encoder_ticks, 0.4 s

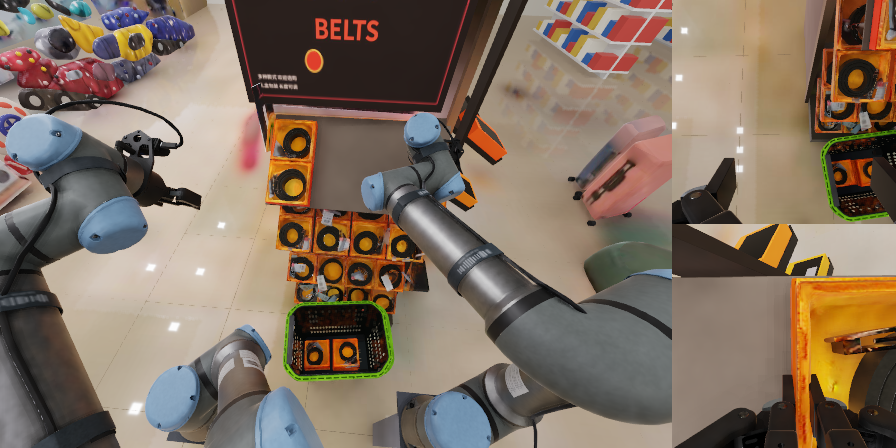R joints -64 -94 -97 -56 59 -245, 654 -284 1229, 54 -30 -79, -82 1 -57, 11. L joints -45 -53 -110 -86 71 41, 369 364 1306, 48 1 -88, -1 -100 -2, 88. Camera -48 -45 1777, 64 4 -77, 8 -100 1
1321,984,945,1416,2721,-743,11,1534,1446,802,1075,2856,2513,88

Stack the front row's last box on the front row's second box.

1330,1010,957,1371,2718,-734,0,1534,1446,802,1075,2856,2513,88
